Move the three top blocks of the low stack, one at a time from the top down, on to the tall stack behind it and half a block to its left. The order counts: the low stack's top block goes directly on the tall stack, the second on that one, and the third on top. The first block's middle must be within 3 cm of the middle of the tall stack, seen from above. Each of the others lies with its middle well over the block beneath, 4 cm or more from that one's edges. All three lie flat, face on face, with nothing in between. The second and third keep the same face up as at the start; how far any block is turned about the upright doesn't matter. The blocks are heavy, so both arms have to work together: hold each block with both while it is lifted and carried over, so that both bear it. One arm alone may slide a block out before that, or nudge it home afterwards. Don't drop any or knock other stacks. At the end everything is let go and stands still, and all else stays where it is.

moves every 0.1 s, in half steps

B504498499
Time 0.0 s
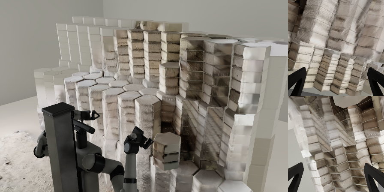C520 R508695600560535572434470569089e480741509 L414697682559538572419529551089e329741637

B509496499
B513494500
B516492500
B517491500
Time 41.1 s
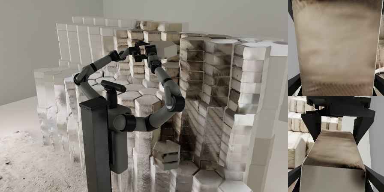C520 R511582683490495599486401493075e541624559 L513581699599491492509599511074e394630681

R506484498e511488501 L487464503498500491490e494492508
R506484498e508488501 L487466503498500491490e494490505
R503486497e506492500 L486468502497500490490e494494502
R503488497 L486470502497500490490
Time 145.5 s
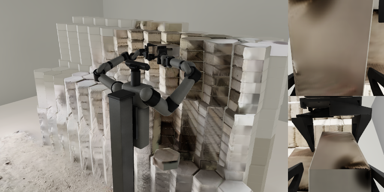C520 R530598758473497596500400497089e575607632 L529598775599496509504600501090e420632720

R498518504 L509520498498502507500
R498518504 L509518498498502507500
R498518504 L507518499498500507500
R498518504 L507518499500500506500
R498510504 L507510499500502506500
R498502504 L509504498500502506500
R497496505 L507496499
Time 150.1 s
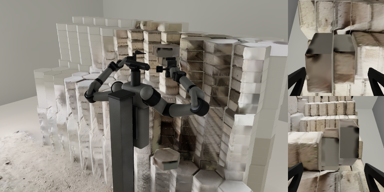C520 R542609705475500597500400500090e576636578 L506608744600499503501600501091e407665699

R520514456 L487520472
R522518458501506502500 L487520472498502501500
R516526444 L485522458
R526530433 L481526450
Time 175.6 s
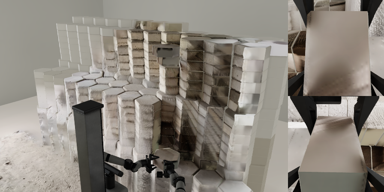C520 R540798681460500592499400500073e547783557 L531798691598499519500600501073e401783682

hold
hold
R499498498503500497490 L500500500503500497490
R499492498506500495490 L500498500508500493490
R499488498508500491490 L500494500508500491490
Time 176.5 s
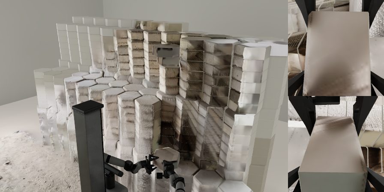C520 R540798681460497592496400495073e547784557 L531798690598492518507600505073e402786683

R497468500513500484490 L498484504512498490490
R498462501511500485490 L500478506511498491490
R498458501511500488490 L500472506511498491490
R498450501509500489490 L500468506509498492490
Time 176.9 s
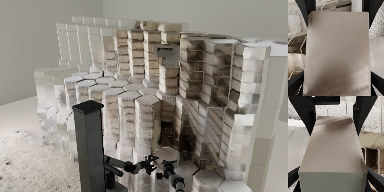C520 R539798681460496592493401493073e547786557 L531798690598489518510599508073e401789683

R498442501509500489490 L500460506508498493490
R498436501509500489490 L500454506508498493490
R497428500509500489490 L500448503509498495490
R497422500512498490490 L498442501510498494490e499468498
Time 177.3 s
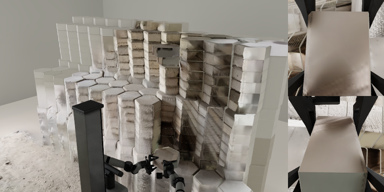C520 R539798681461498592493400495073e547786556 L531798690598490518509599506074e401789683

R496416498514498488490 L498434501512498492490e499466498
R497408497514498488490 L497426500513498491490
R496400498516498489490 L496420498515498490490
R496394495518500487490 L496414498516498489490
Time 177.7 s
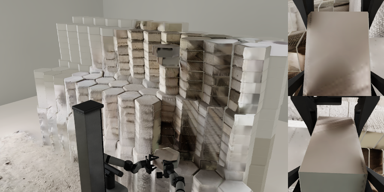C520 R539798681460501592494400498074e547785556 L531798690598494519506600503074e401787683

R496388495521500487490 L496406498518498487490
R496386495521498487490 L496402498518500484490
R497384497524498488490 L496400501520500483490
R497384497524500488490 L494400500521498482490
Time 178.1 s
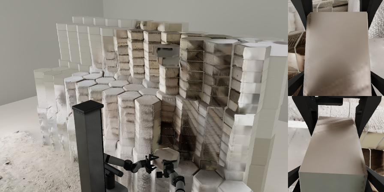C520 R539797681460503592493400500074e547785556 L531798690598496518504600502074e401786682

R497384497525500489490 L496402501521498482490
R497386497525498489490 L496402501521498482490
R497386497525498489490 L496402501521498482490
R497386497525500489490 L496402501521498482490
R497386497525500489490 L496402501521498482490
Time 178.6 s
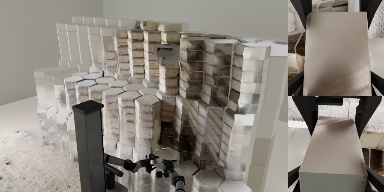C520 R539796681460503592493400500074e547785556 L531797690598496519503600502074e401786682

R497388497524498488490 L496410501520498480490
R497394497525498489490 L496414501518500482490
R497404497523500490490 L496422501517500483490
R497418497520500493490 L496438501514500485490
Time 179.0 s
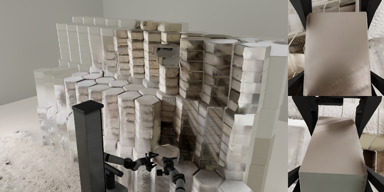C520 R539791681460500592490401496074e547783556 L531792690598492519507600507074e400784682

R497432497515500495490 L496454501509500489490
R497442497513500497490 L497466500506500492490
R499450496511500498490 L497474500505500493490
R499458496510500499490 L498482501503500495490
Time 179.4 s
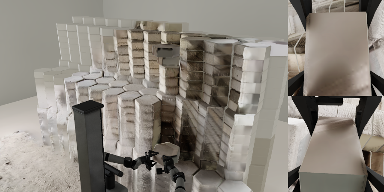C520 R539787681460499592488401493074e546782555 L531787690598489518509599510074e400784682

R499466498508500501490 L498490501
R499470498508500501490 L498494501
R500470497508500501490 L498494501
R499470498508500501490 L498494501
R499472498508500501490 L498494501
R500464497505500503490 L498486501497500500490
R502454499502500506490 L498476501495500504490
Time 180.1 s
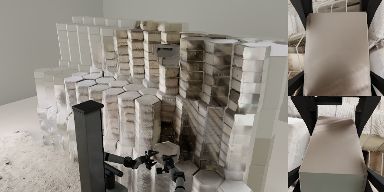C520 R539785681460498592488401493074e546782555 L531785690598488518510599510074e400783682

R503448497502500509490 L497470503495500507490
R505448496502500509490 L498470501495500507490
R506452495499500508490 L498474501494500508490
R509452495499500508490 L498476501494500508490
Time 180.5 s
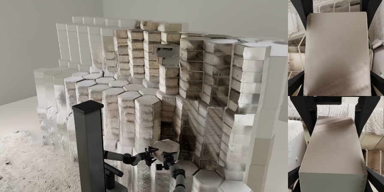C520 R538780681460499592492400495074e546780555 L530780690598492519507599508074e398781681

R506440492501500507490 L496464498495500507490
R505428490 L495452497497500505490
R502416487505502503490 L493438495
R504406486506502500490 L493430492
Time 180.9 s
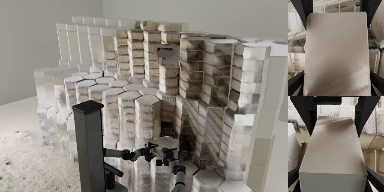C520 R538769680459500591495400497074e545776554 L529769689598495519504600506074e397777679

R503404485506502500490 L491428492
R501406486506502500490 L491428492
R503408485506502500490 L492430491
R503410485 L493432492
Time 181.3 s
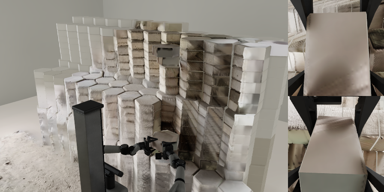C520 R536756679459499591495400497074e544772553 L528756688598495520504600506074e396773678

R503410485 L492432491
R503408485 L491432492
R503408485 L492430491
R503408485 L492430491
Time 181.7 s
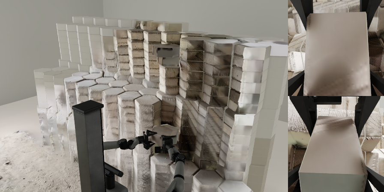C520 R534740677459499591495400497074e542766553 L526741686598494520504600506074e396768676

R504412486 L493434492
R507416486 L495438494
R511434488 L499458496
R511450491 L500474497
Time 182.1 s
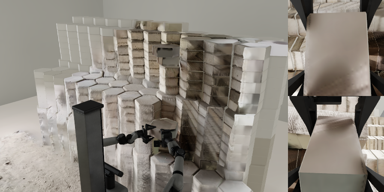C520 R533729675459499591494400496074e540762553 L525729684598493520506600507074e396765675

R516472494 L503494500495502504490
R519486497502504506490e503508500 L505508503494502505490
R519488497502504506490 L507512505494502505490
R517488496 L507512505497502505490
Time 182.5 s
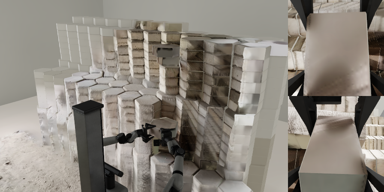C520 R532727675459499591494400496074e540762554 L524727684598493520506600507074e396764674

R517488496 L505510503495502504490
R517488496 L505510503495502504490
R517488496 L505510503495502504490
R515488495 L505510503495502504490
R516474497e500486500 L505496503497502505490e503486500
R516460497e500474500 L505482503495502504490e503472500
R515448495e502464499 L504470502e503464503
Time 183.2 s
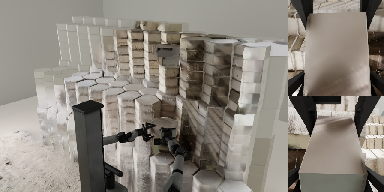C520 R533725676459499591496400497074e540760554 L525725685598495520504600506074e396761674

R509442492e505460496 L502462499e501460507
R512440492e510458494 L502462499e499458511
R513456494e513466494 L504476502e499466514
R513454494e515464493 L504476502e499464514
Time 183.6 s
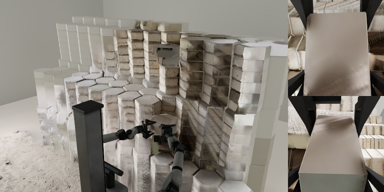C520 R533719675460499591495400496074e538755555 L524720684598494521505600506074e396757673

R515466495e516472491 L504486502498504504490e499472517
R515474495e518480493 L504494505498504504490e499478517
R512468495e516474491 L504490505497504505490e499474517
R513472497e516478491 L504494505495502504490e499476517
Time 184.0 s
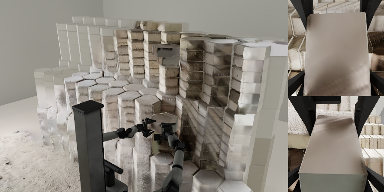C520 R533716675460499591495400496074e539752555 L525716684598494520505600507075e397754673

R512462495e515466493 L504482505495502504490e497466515
R512468495e513474491 L503488503e499474514
R512460495e515468493 L503482503e497466515
R512466495e515472493 L504488505495502504490e499472514
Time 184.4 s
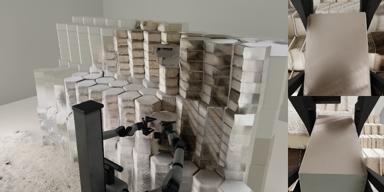C520 R533713675460498591495400496074e539749555 L525713684598494520505600507075e397751673

R512462495e513466494 L502482506495502504490e499466514
R513468497e515472493 L502490506495502504490e497474515
R511460498e515464493 L502482506495502504490e497466515
R512470495e515474493 L502490506e497476515
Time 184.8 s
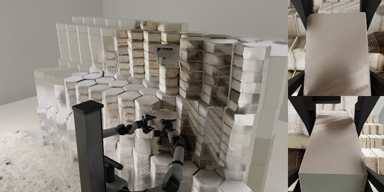C520 R533709675460499591495400496074e539745555 L525709684598494520505600507075e397747673

R512462495e513466494 L502482506495502504490e499468514
R510456497e513462494 L502476506e498462513
R510462497e513468494 L502484506e499468514
R510470497e515476493 L502490506e497476515
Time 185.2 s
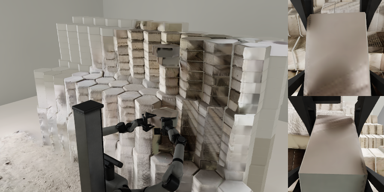C520 R533705675459499591496400496074e539741555 L525706684598494520505600507075e397743673

R510466497e515472493 L502486506e497472515
R510470497e515476493 L502490506e497476515
R510460497e513466494 L502480506e499466514
R510454497e513460494 L501474504e498462513
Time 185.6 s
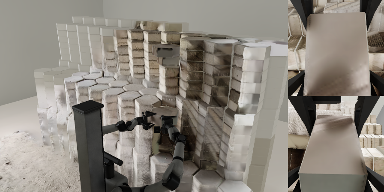C520 R533701675460498591495400496074e539738554 L525702684598494520505600507075e397739673

R510462497e512466495 L502484506495502504490e498468513
R510460497e513464494 L502482506e498466513
R511468498e513472494 L502490506495502504490e497474515
R511462498e513464494 L504482507495502504490e497466515
